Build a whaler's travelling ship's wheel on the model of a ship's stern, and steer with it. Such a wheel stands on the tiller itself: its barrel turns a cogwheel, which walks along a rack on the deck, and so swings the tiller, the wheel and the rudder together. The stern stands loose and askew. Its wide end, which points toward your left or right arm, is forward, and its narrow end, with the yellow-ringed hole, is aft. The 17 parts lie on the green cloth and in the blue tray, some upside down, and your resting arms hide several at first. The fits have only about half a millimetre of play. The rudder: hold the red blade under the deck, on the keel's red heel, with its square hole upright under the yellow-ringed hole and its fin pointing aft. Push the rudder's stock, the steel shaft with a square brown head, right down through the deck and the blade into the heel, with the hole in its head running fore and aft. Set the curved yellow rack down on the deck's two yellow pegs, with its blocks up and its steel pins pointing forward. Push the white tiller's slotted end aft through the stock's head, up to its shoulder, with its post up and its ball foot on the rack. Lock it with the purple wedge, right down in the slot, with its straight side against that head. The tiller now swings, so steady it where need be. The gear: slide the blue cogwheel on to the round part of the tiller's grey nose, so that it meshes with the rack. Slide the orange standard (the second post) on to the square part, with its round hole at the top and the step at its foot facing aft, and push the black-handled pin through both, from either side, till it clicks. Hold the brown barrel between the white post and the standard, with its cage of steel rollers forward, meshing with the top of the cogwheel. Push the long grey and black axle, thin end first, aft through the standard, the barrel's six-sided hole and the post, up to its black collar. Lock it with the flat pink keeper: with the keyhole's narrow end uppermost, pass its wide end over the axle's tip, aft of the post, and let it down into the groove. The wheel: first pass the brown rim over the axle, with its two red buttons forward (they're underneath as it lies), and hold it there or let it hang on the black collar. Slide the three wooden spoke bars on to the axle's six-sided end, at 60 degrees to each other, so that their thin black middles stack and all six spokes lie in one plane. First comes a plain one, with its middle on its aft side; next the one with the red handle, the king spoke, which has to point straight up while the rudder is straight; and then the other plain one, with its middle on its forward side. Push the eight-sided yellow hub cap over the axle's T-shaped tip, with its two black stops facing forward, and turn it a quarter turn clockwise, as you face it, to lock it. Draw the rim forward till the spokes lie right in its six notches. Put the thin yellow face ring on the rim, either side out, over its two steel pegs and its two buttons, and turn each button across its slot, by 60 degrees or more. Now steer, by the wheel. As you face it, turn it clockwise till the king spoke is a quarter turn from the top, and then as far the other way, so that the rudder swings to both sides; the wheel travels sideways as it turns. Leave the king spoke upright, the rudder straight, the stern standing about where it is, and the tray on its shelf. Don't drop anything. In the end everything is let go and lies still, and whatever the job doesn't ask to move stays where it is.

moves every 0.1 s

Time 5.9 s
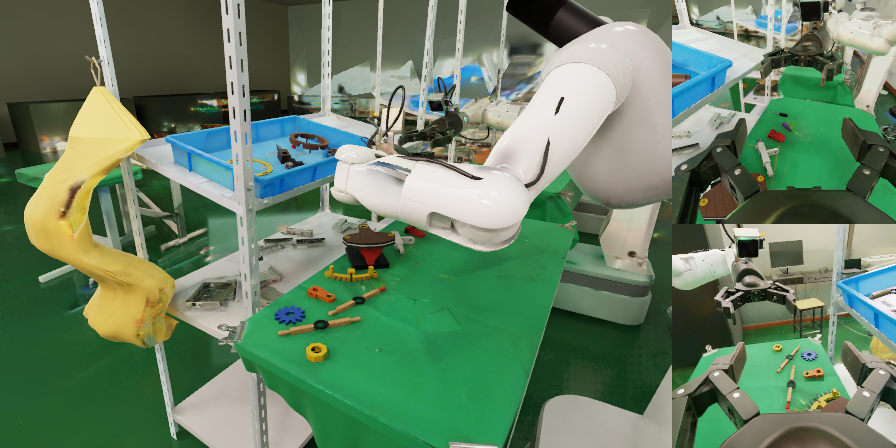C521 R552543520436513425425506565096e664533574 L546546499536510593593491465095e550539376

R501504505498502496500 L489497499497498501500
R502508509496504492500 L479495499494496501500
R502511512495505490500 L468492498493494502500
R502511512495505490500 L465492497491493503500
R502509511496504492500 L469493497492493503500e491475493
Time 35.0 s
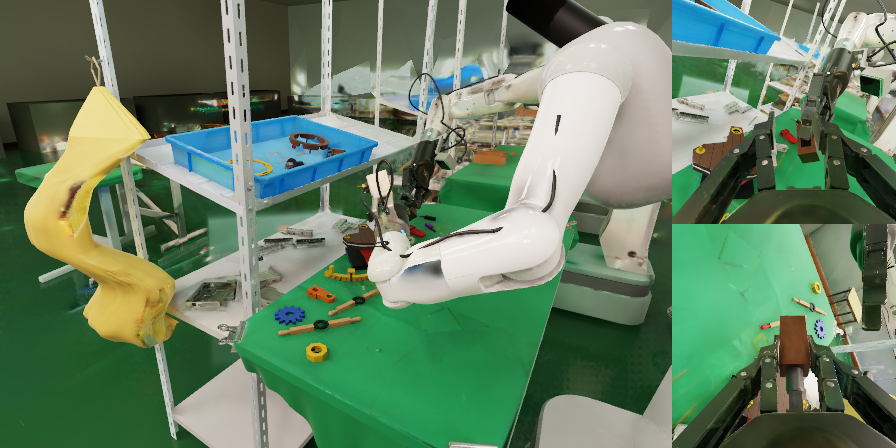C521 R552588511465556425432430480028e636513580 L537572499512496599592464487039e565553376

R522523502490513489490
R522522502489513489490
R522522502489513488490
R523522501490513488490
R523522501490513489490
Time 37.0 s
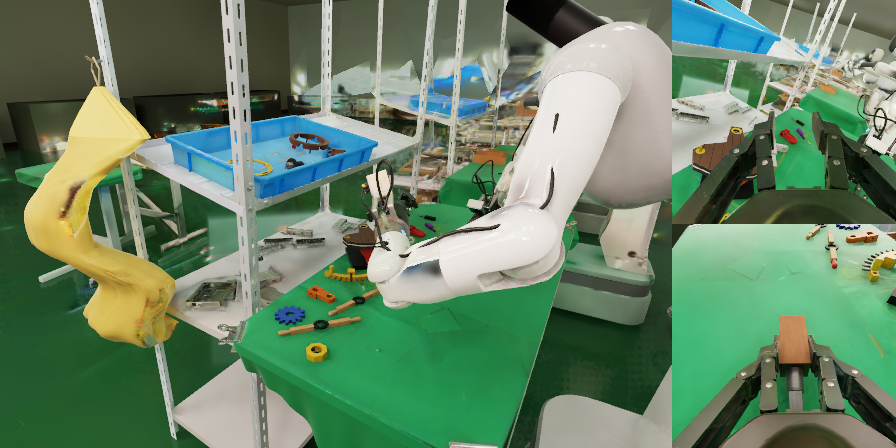C521 R588626511439544434427501568028e672533572 L537572499512496599592464487039e564552375

R500505499
R500506498
R499505498
R500505498
R500505499
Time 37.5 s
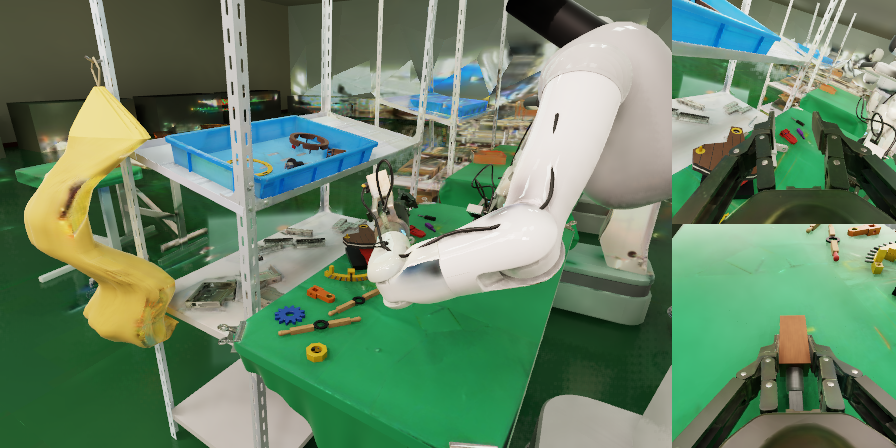C521 R589630511439544434427501568028e671537571 L537572499512496599592464487039e564552375

R499503499 Le496496499
Le496496499
R499498498
R500498499
R500498499
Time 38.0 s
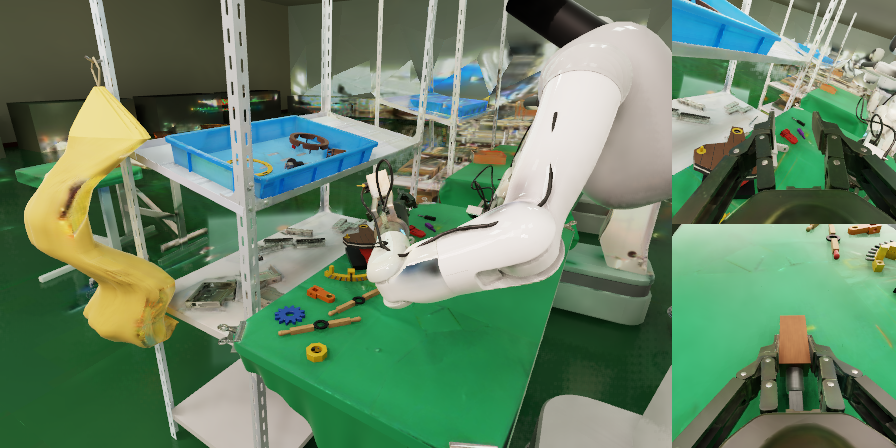C521 R589631511439544434427501568028e670538570 L537572499512496599593464487039e563551375

hold
hold
hold
hold
R500502500
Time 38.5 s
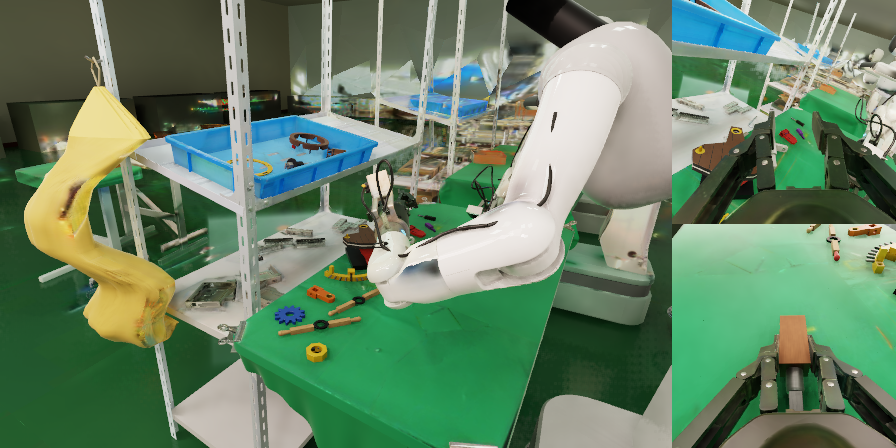C521 R589631511439544434427501568028e670538570 L537572499512496599592464487039e563551374

R499504500499500501490
R499506500
R499505498
R500503499
hold
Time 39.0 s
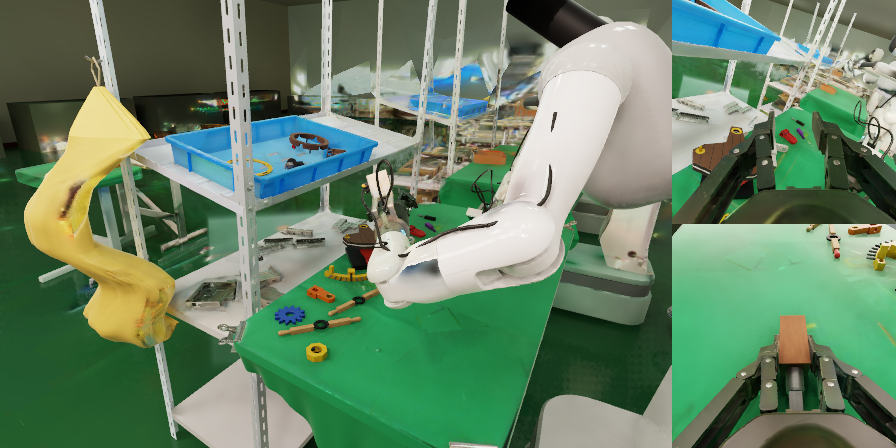C521 R588632511439542433427501568028e669541569 L537572499512496599592464487039e563551375

hold
hold
hold
R500501500500500500514 L507507501499503502511
R500501500500500500514 L513514502497505504511
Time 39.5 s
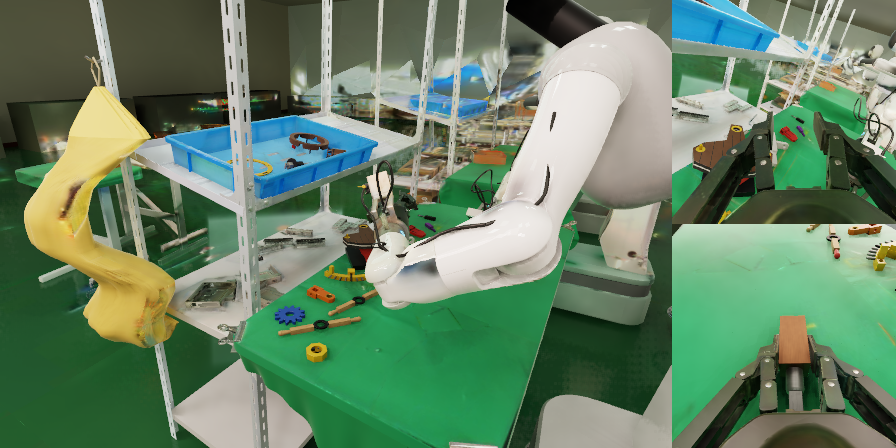C521 R588632511439542433427501568033e668541568 L538574499514497599593466486045e562551375

R500501500500500500511 L522521504495508506508
L525525504493509508500
L518517503495507506500
R506496506 L518518502496507506500
R511492512 L522524503495509508500
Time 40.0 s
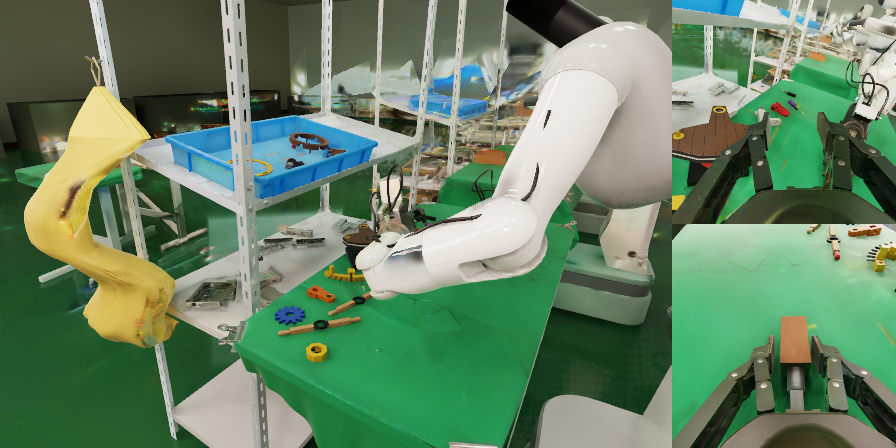C521 R590631512439542433427501568040e669541569 L548585500527509596594476476050e558551378

R512493515 L523523504495508507500
R512493515499500499540 L521521503495508507500
R513492516498501498540 L524526503495510508500
R511493514499501498540 L521522503496509507500
R505495513497504495523 L522522503495509506500
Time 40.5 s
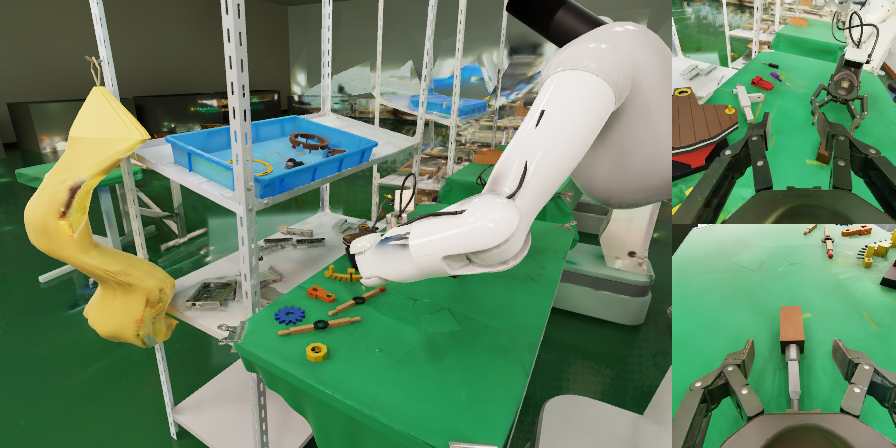C521 R595628519439542433428505569085e670539570 L558597501539522589592485463050e555551382

R501497513494507492511 L523525503495510508500
R499498511495506494500 L520522504496509507500
R500498512495506493500 L521523503496509506500
R499497514493507491500 L523526503496510507500
R498497513494507493500 L521522503496509507500
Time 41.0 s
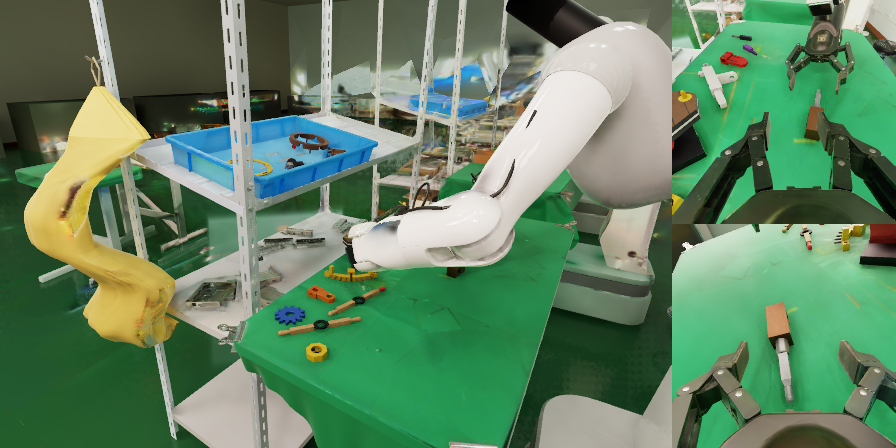C521 R595626525436543436439523576092e671537571 L569610502549535580586493450050e551551388

R498497513494507493500 L520522504496510507500e491499514
R499498515492508490500 L522526504496511507500
R499498514494507492500 L520522504497509506500
R497497516494508492500 L519521504497510507500
R498497519491510489500 L521524506496512508500
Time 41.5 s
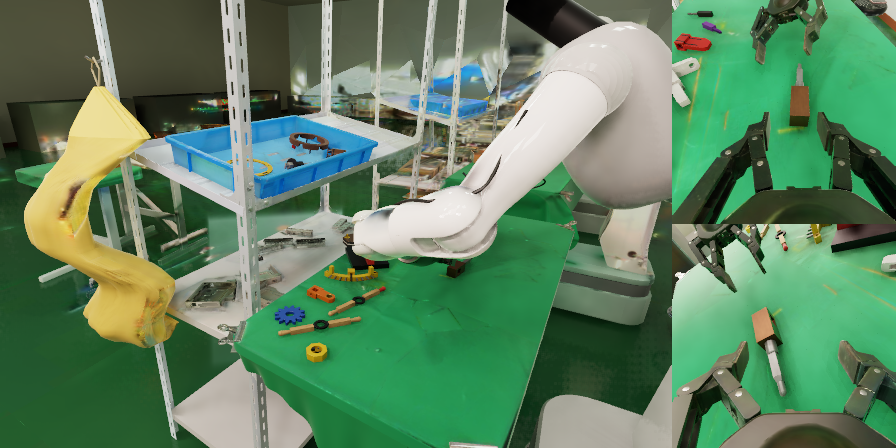C521 R594625531434545439456542579092e671534572 L578622503557546568576499436050e548552395

R496496522491511489500 L520519511497508505500
R496495522491511489500 L518514513499504502500
R496495522490511488500 L510507508
R496496522491511488500 L505502503
R496496522491511489500
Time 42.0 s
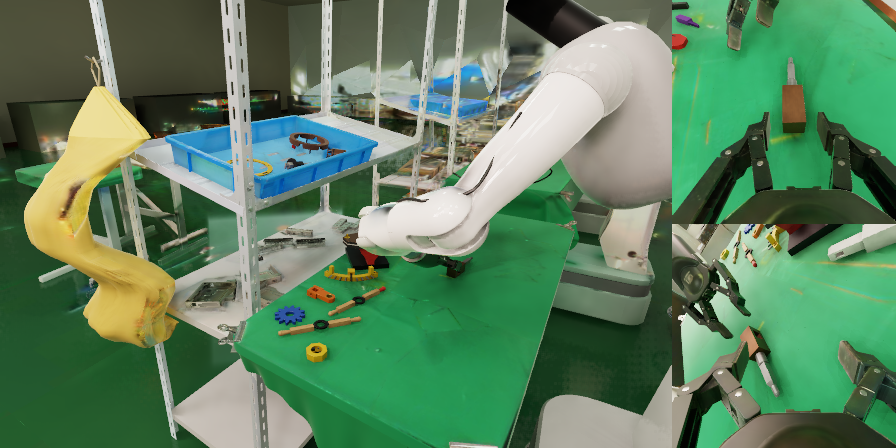C521 R592623542432548444483564575092e671530574 L583626506559550563573501431050e548554401

R496496523491511489500
R496497522491511489500
R496497522491511488500
R498499514495507493500
R498499512497505495500
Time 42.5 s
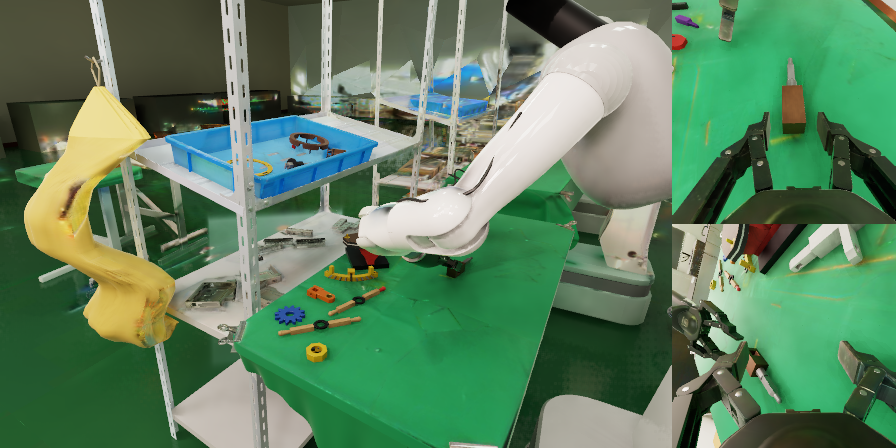C521 R590622550432552448507575566092e670526576 L584626506559549563573501431050e548554401

R499500512494507493500
R498499514495507493500
R499499508497504496500
R499499507498503497500
R500500507497504496500
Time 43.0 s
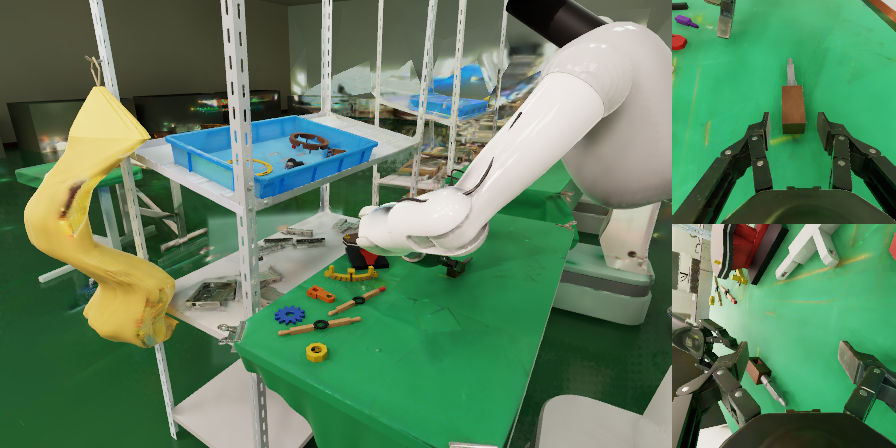C521 R589622555432554451520579558092e670524577 L584626506559549563573501431050e548554401

R499500509497504495500
R499500509497504495500
R499500509497504496500
R501501507498503497500
R500500503e504499499
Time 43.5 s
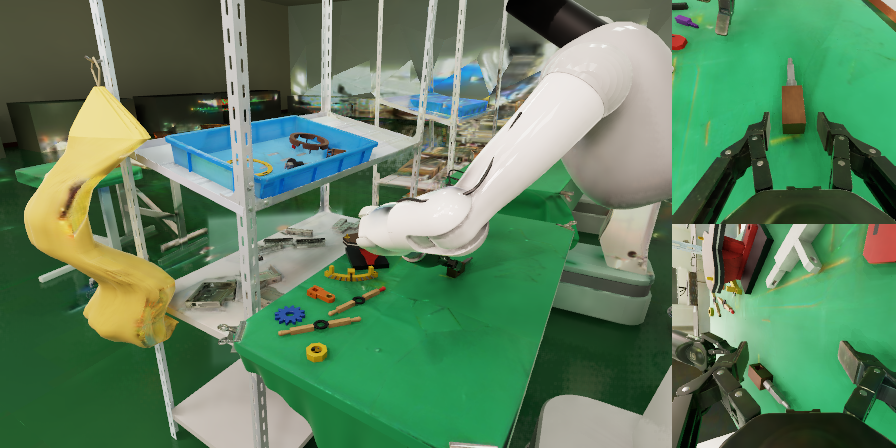C521 R589622558432556452529580553092e669523578 L584626506559549563573501431050e548554401

hold
R502502500
R502502501
hold
hold
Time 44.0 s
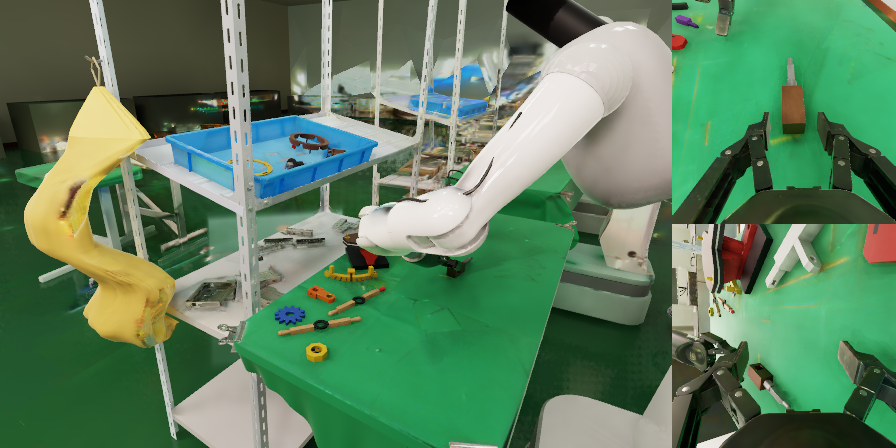C521 R589622558432556452529580553092e670524577 L584626506559549563573501431050e548554401

hold
hold
hold
R498500508496505495500
R497500515492511490500
R496501520492512488500
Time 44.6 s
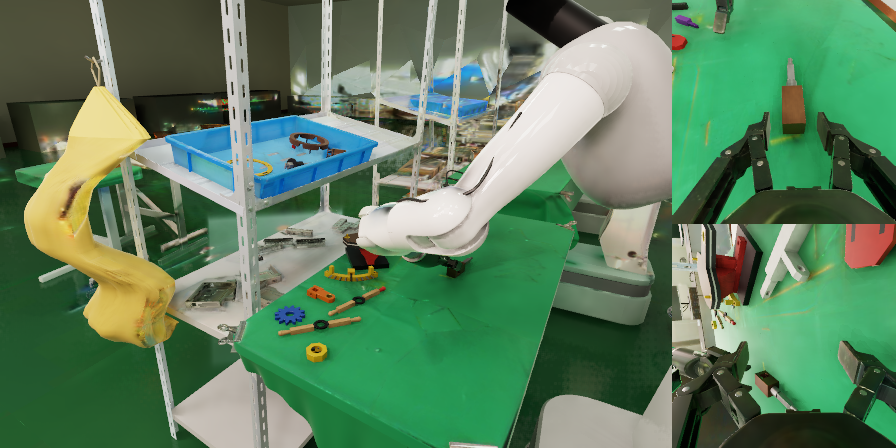C521 R588622562433558454542581542092e669522578 L584626506559549563573501431050e548554401

R497502519492512488500
R495502519492512489500
R497502518492512489500
R496502517493512489500
R495501516493512489500
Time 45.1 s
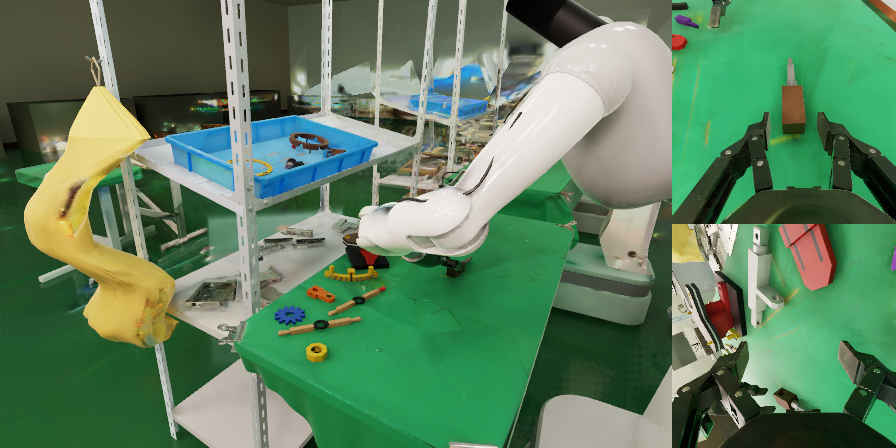C521 R586623572436565460565574517092e666517580 L584626506559549563573501431050e548554401

R496500516493512489500
R496500516492512489500
R496500515493512489500
R495500513493512489500
R495499513493512489500
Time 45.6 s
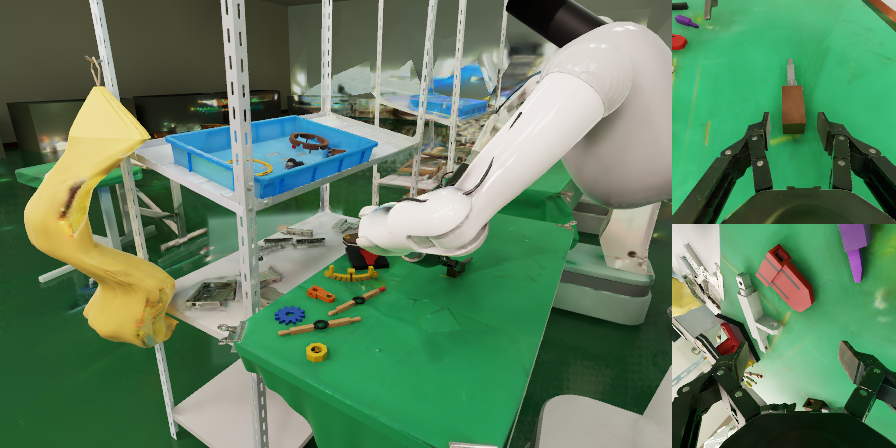C521 R584622579440572464579561492092e662513582 L584626506559549563573501431050e548554401

R495499514494512488500
R495498512494512488500
R495498511494512489500
R496498511495512489500
R495497510495513489500
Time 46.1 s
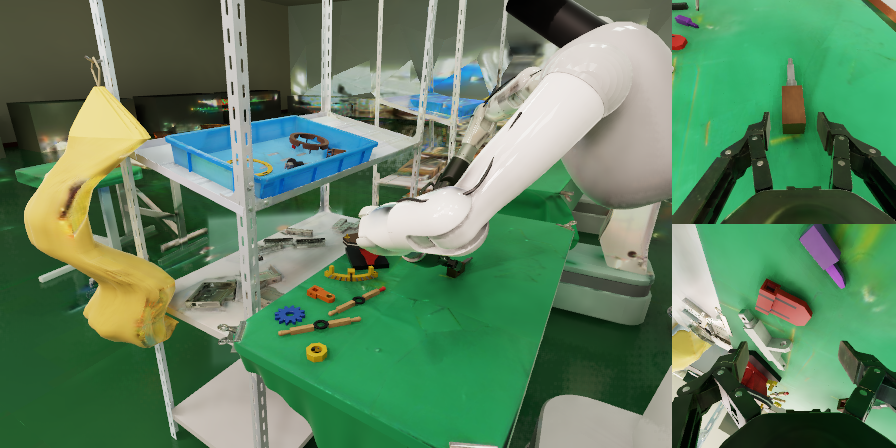C521 R582621587449580469584539462092e655507583 L584626506559549563573501431050e548554401

R495497509495513489500
R496498508496512488500
R496498508496513488500
R495497507497513489500
R497498506497512490500
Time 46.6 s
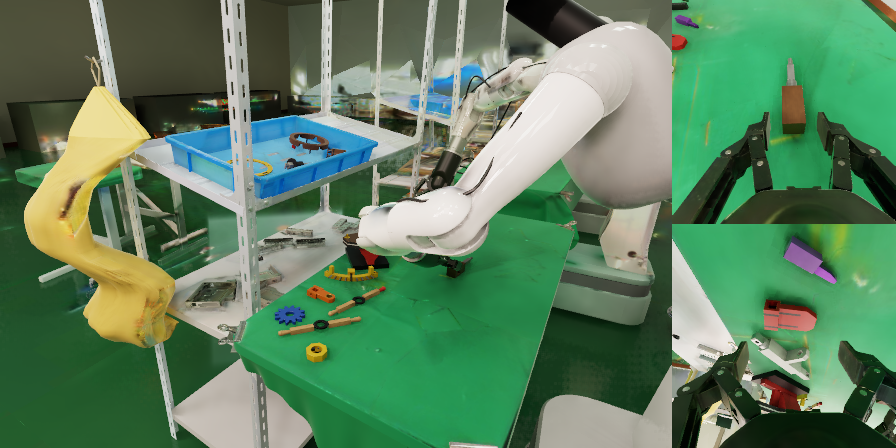C521 R580620591459587473578519440092e647501583 L584626506559549563573501431050e548554401

R497498504498511490500
R498502501499506494500
R496505499
R498508498500500499500
R497507497499501499500
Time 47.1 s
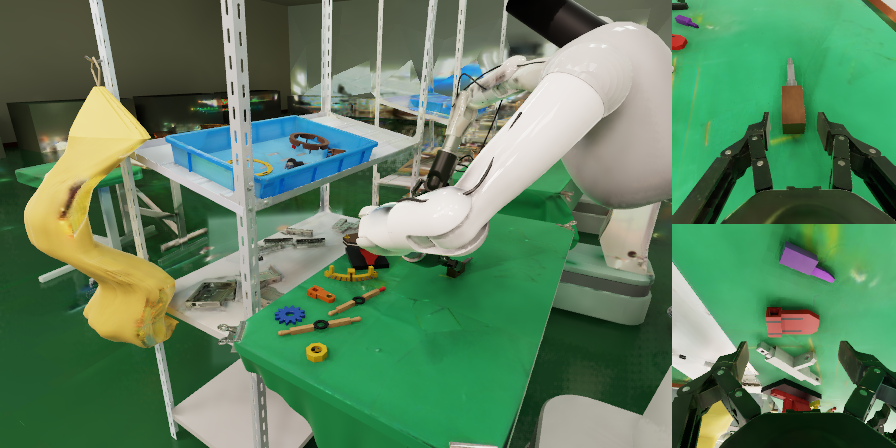C521 R579621592464590476573511432092e642500583 L584626506559549563573501431050e548554401

R497507497
R499505497
R498502497
R499501499
R499501498
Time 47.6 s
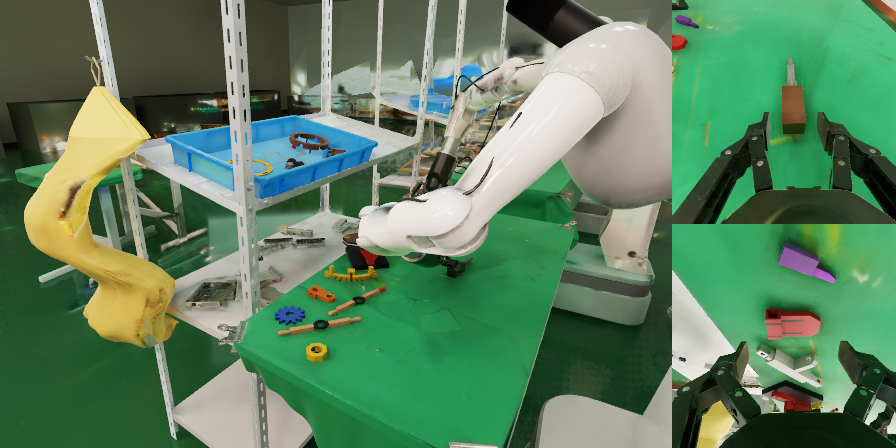C521 R579622591464590475572510432092e641501583 L584626506559549563573501431050e548554401

R499501498
R499501498
hold
hold
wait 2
R506500489498500501460 L496492503501497497500
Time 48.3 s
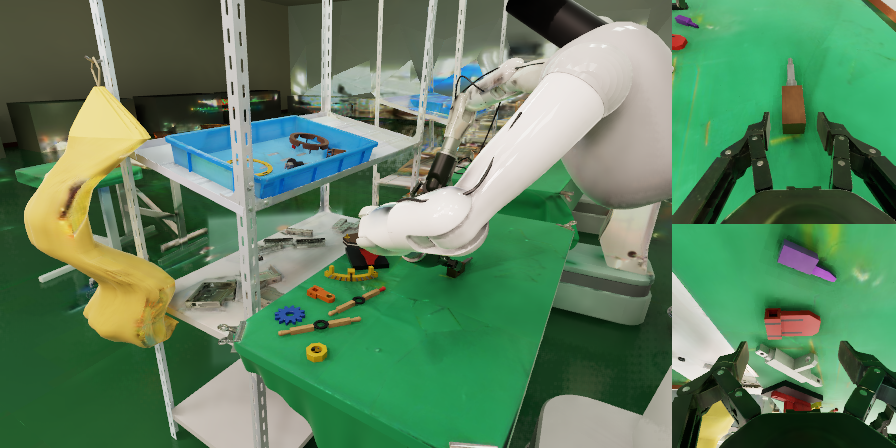C521 R579623590464590474572510432087e642501583 L583626507559549564573501432050e548554401

R512500478495499502460 L492484506502494495500
R518500473493499503460 L489478508503492493500
R519501470492500504472 L487477508503492492500
R520501469492500504484 L487477508503493492500
R519501471493501503493 L487477507503493492500
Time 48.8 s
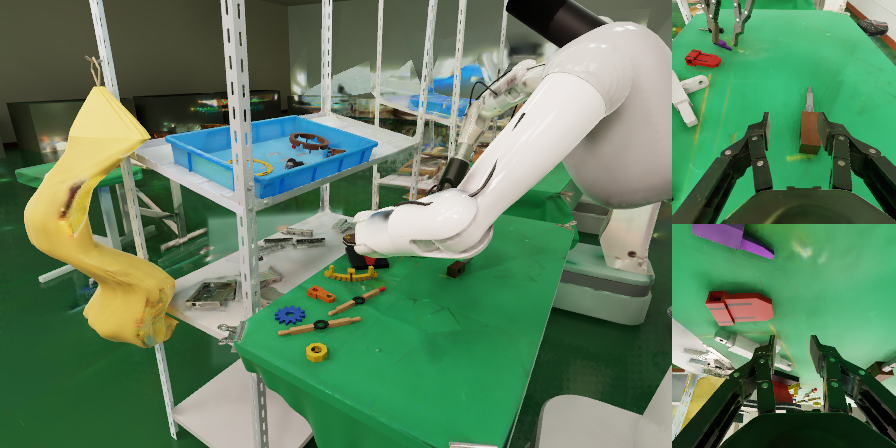C521 R587623575459584463573506432037e653502583 L578614511557538573580494441050e549554398

R518500470494501503500 L487476508504492492500
R519500469494500504500 L486476508504492492500
R513500479495500503500 L490484505502494494500
R514500479495501502500 L489484505502494494500
R514498473495500503500 L488480507503494493500
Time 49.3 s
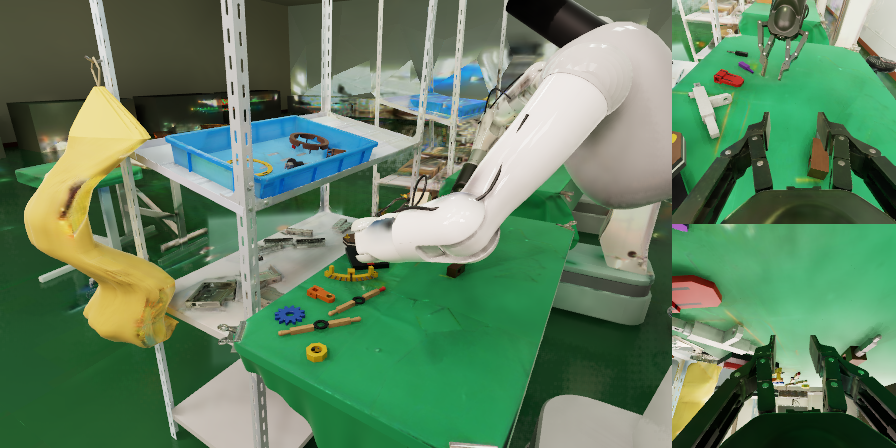C521 R594623561455577455573504432036e663504583 L573604515552527581586487450050e551555396

R520499468494500503500 L485476508504493492500
R513499479496501502500 L490484505503495494500
R513499479496501501500 L490484505503495493500
R514498473495500503500 L488480507503494492500
R519499467494500503500 L486475509504493491500
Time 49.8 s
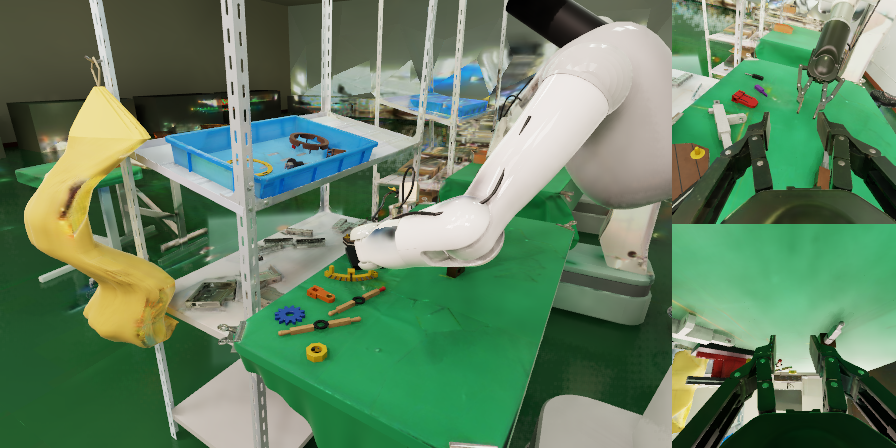C521 R601622547451571449574502433036e671505581 L567593519546515588588478458050e552556395

R513499478496501501500 L490483506503495494500
R512498479496501501500 L489483506504495494500
R514498473495501502500 L486477509505493491500
R517499470495501502500 L485475509505493490500
R506503478497501501500 L484474510505493490500
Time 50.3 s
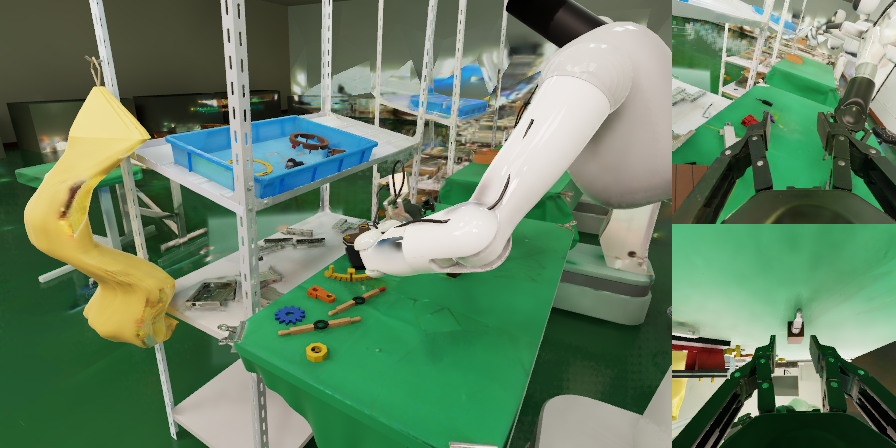C521 R607622535449565444574500432036e676506579 L561583523538504592588469465050e555558395

R498507485 L481471511506492489500
R495507488499500500500 L485476509505494491500
R498503493 L486477509505494490500
R500501498 L484475510506493490500
L486478509506494491500
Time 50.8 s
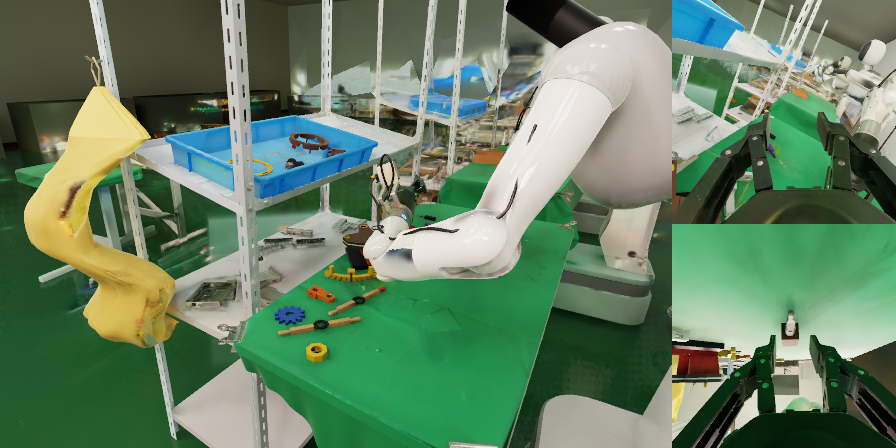C521 R607624530449564443573498432036e675508580 L552569528525488596585455472050e559561395

L489482507505495492500
L490485507504496492500
L492488506504497493500
L493490505503497495500
L497494506502498497500
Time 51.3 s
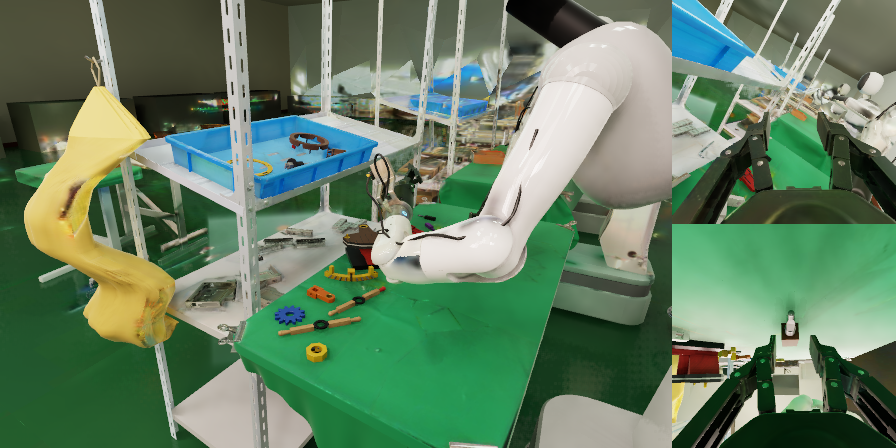C521 R607624530449564443573498432036e675508580 L548563532518479596581448474050e563564397

L499496507
L500497507
L500497507500499499500
L501498507
L501499506
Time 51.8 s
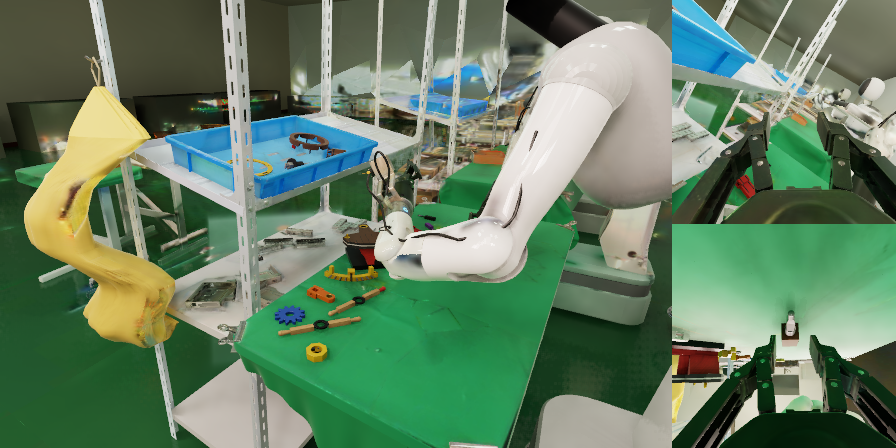C521 R607624530449564443573498432036e675508580 L548561535516478596581447475050e563565398

L500500503
hold
hold
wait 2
R495506495500500501493
R490512489500500501493
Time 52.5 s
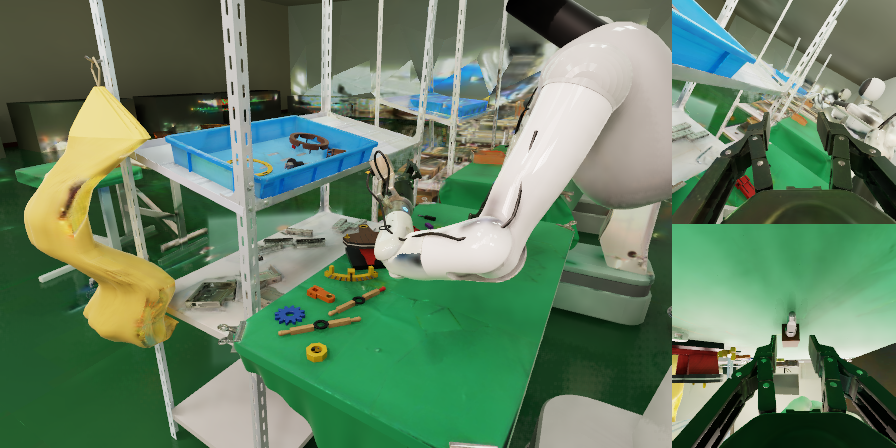C521 R606626529448564443573499432033e674509580 L548561536516478596581447475050e563565399

R492510491499501500495
R493507492
R493509493
R493508491
R495505493
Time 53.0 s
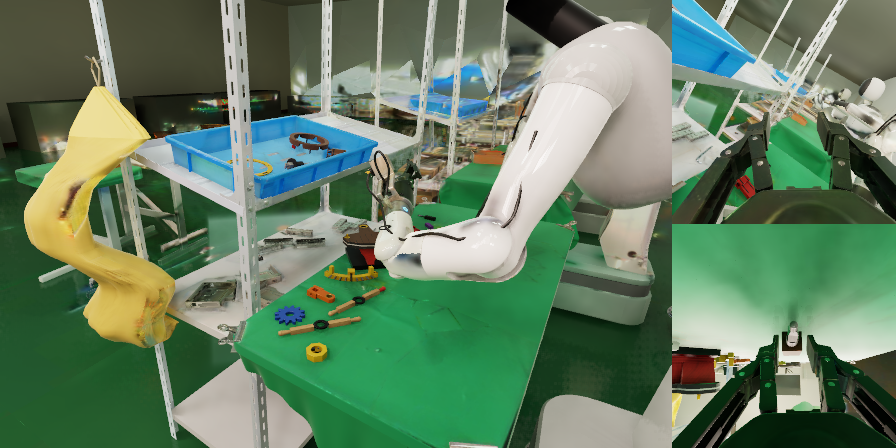C521 R602630526447564443573499431030e671513580 L548561536516478596581447475050e563565399

R496505495
R496505495
R496505495
R496504495
R496504495
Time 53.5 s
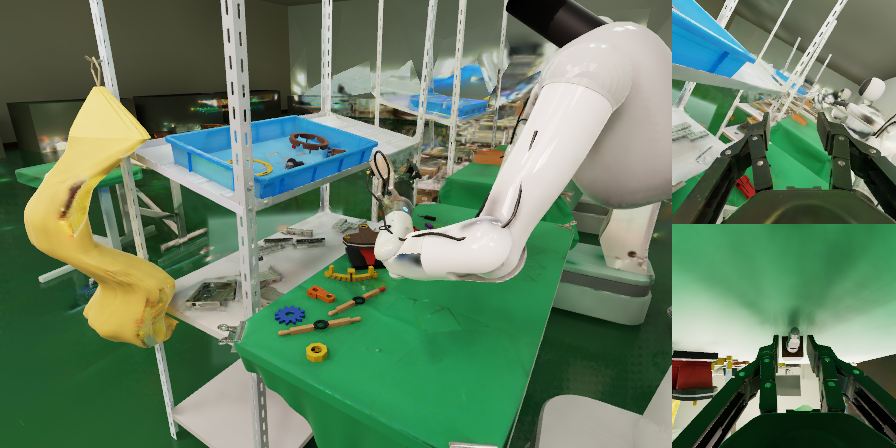C521 R600632524447564443573499431030e670515580 L548561536516478596581447475050e563565399

R497504496
R498502497
hold
R500500500500500500470
R500500500500500501471
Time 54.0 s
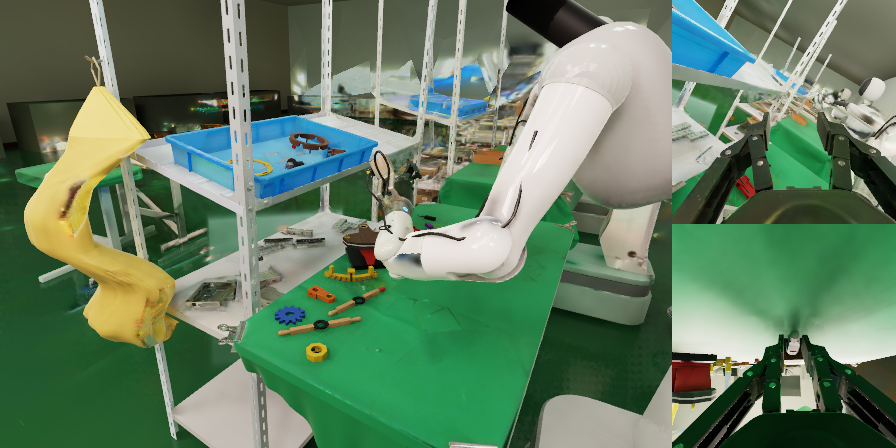C521 R599633523447563443573499431015e669516580 L548561536516478596581447475050e563565399

R500500500500500500481
R500500500500500500490
R500500500500499500490
R500500500500500500490
hold
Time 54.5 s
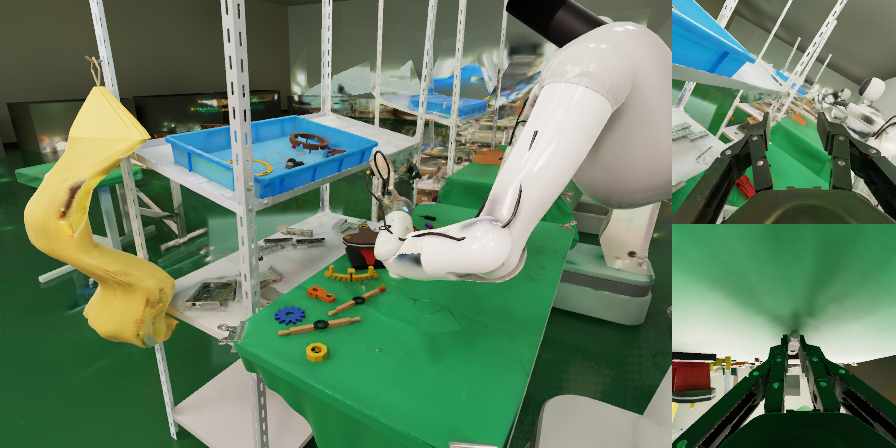C521 R599633522447563443573499431011e669516580 L548561536516478596581447475050e563565399

hold
hold
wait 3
R500488500
R500477500499499500490
R495470503498501505490
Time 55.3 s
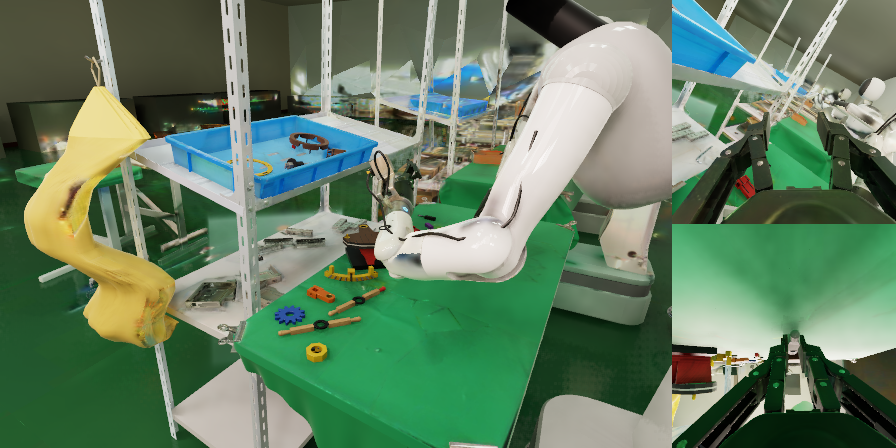C521 R599627523447563443573499431011e671513580 L548561536516478596581447475050e563565399

R491470507498504509490
R486469512497509511490
R480468518497511514490
R478468520497512515490
R477468520496512516490
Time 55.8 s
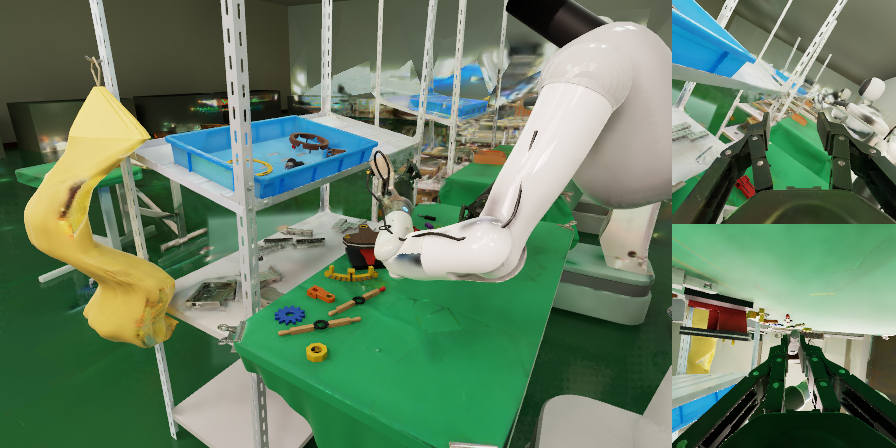C521 R591612531426546451560513421011e678514577 L548561536516478596581447475050e563565399

R477468520496512516490
R476469518497512516490
R477469517497512516490
R477469517497512516490
R478469516498512516490
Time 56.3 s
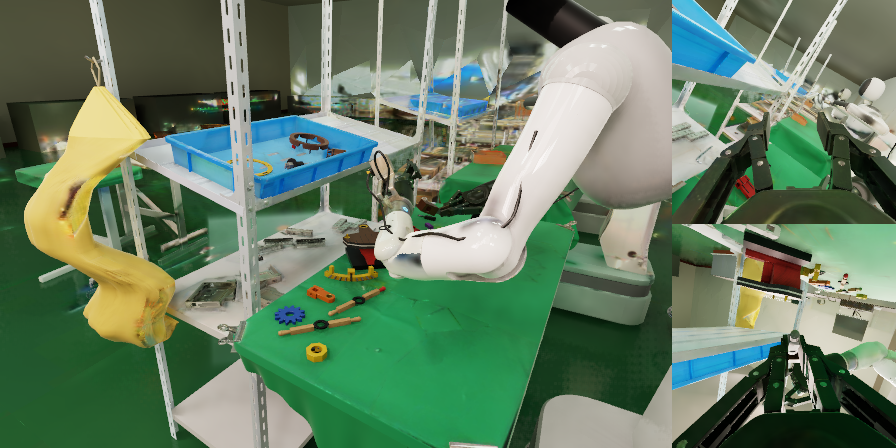C521 R580597541408521468537524410011e680525573 L548561536516478596581447475050e563565399

R478469515498512516490
R479470515497512516490
R479469515497512516490
R477469511498512516490e503532478
R475468508499512517490e503533476
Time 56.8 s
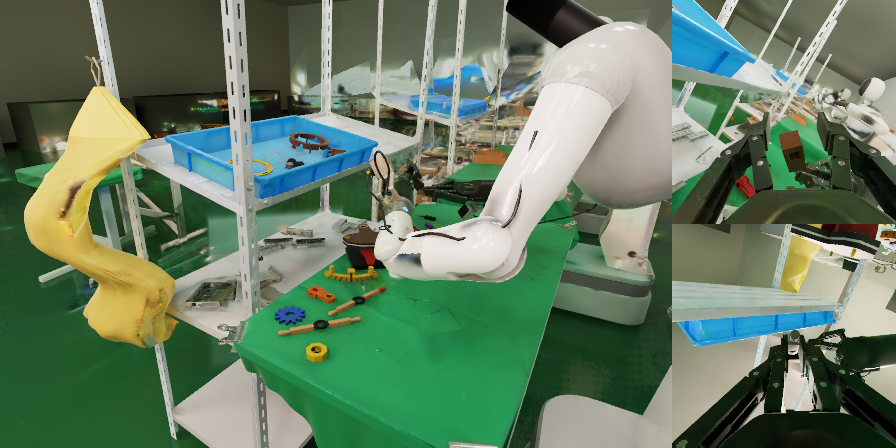C521 R569583549401494489509529405011e680540565 L548561536516478596581447475050e563565399

R473468502499510516490
R471467499499510515490
R475470497499508512490
R480475495498506510490
R489486497499503505490e501511488
